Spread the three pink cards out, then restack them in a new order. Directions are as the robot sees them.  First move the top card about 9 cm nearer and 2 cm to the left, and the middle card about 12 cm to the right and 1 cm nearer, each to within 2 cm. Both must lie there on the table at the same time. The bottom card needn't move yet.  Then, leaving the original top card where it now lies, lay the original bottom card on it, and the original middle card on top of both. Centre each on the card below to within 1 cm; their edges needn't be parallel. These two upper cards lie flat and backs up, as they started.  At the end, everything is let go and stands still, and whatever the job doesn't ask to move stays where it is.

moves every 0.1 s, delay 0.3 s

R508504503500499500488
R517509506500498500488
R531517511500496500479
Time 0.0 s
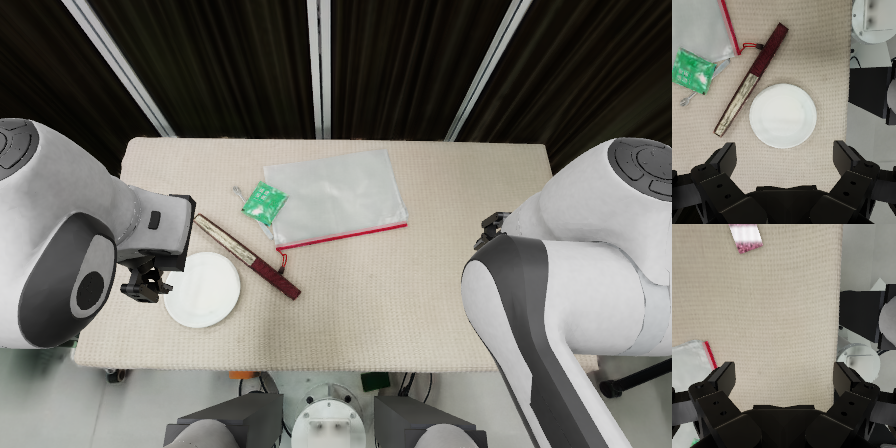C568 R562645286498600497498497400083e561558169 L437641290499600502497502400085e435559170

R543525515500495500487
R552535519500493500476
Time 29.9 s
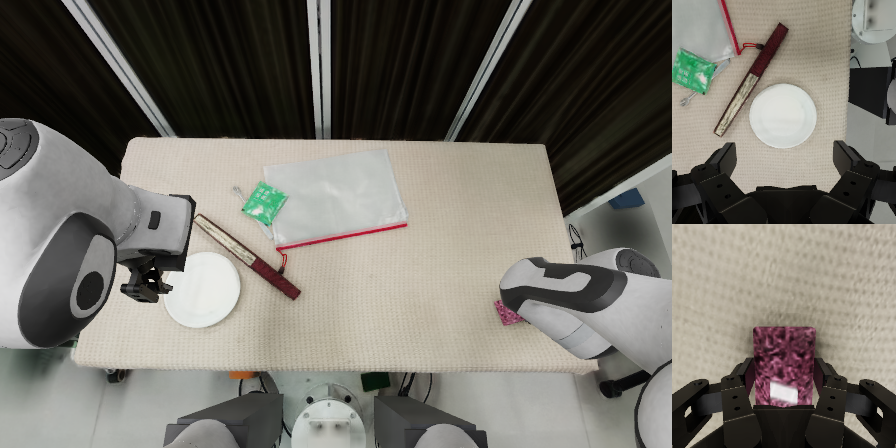C568 R612713283499600498529499404051e575557233 L437641290499600502497502400085e435559170

R496501500
R498500500
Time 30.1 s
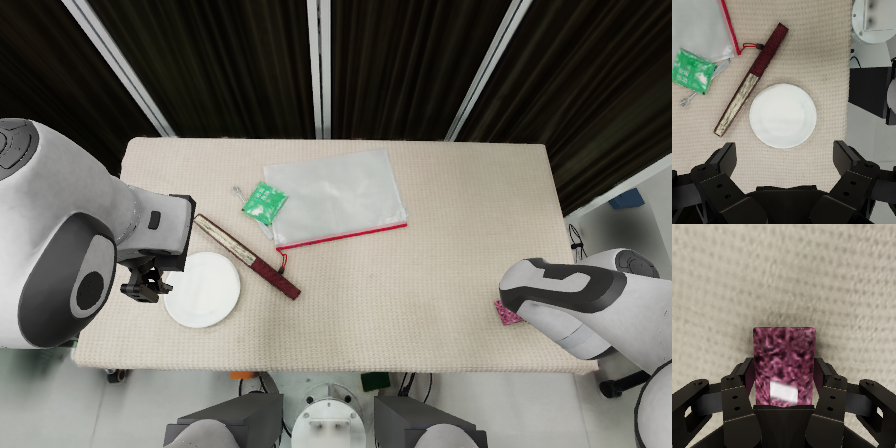C568 R612713283499600499528499404051e574557233 L437641290499600502497502400085e435559170

hold
hold
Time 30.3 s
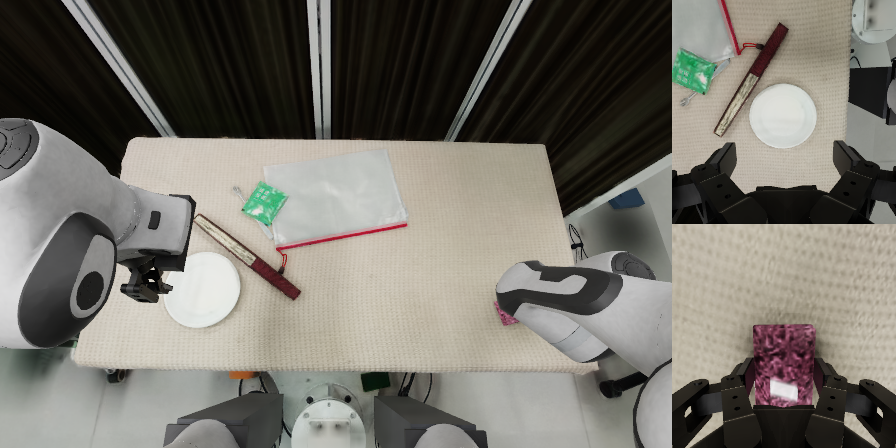C568 R611713283500600500528500404051e574557233 L437641290499600502497502400085e435559170

hold
R501501502
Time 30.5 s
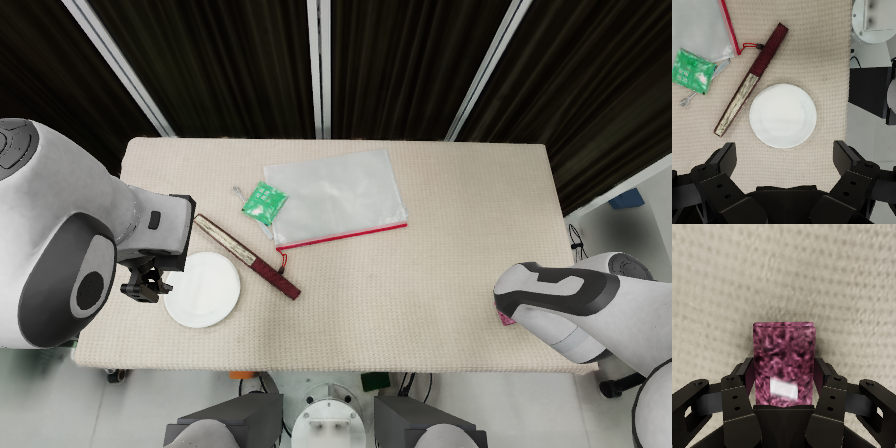C568 R611713283500600500527500404051e574557233 L437641290499600502497502400085e435559170

R501504503500500501500
R501506503
R502507502
R504507501
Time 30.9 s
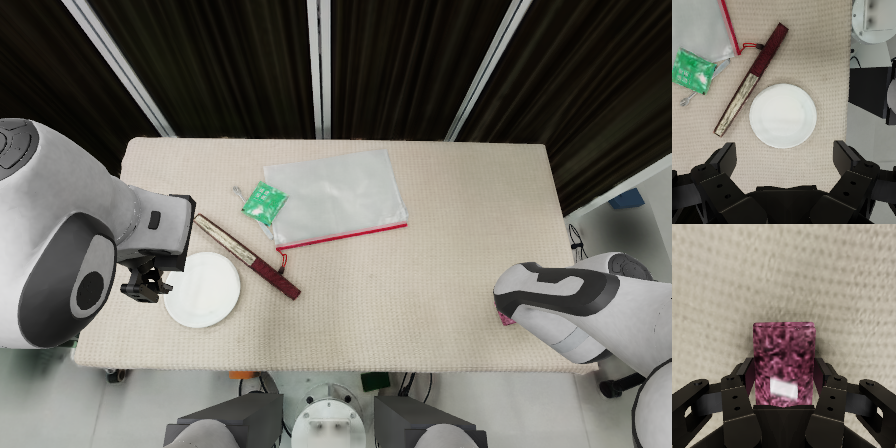C568 R611713283500600500527500404051e574557233 L437641290499600502497502400085e435559170

R506507500
R507506500499498500522
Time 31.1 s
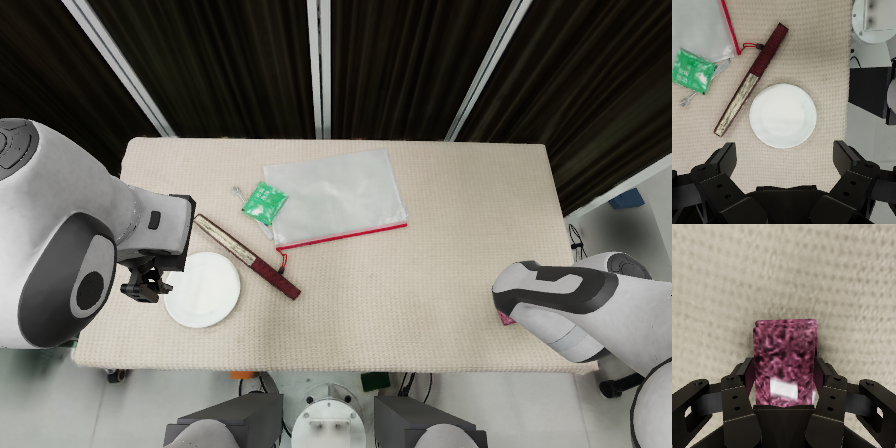C568 R609714284500600501525501403051e574557234 L437641290499600502497502400085e435559170

R507505500499498500522
R507497501499497500519
